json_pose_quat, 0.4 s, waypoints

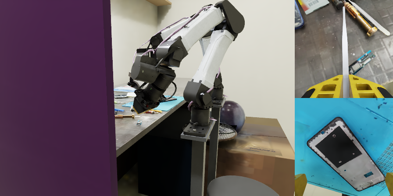R 289 -85 75, -4 -1 -100, 43 -90 -1, 93. L 193 316 56, 62 -20 -76, -29 -96 2, 6. Camera -134 961 250, 41 -89 -20, -91 -42 -1
{"right": {"position": [0.289, -0.085, 0.075], "rotation": [0.002, 0.975, 0.223, -0.021], "gripper": 0.093}, "left": {"position": [0.193, 0.316, 0.056], "rotation": [0.060, 0.928, -0.136, 0.342], "gripper": 0.006}}

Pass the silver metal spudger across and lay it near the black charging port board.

{"right": {"position": [0.285, -0.089, 0.075], "rotation": [-0.004, 0.935, 0.354, -0.007], "gripper": 0.094}, "left": {"position": [0.191, 0.356, 0.051], "rotation": [0.049, 0.919, -0.123, 0.372], "gripper": 0.000}}
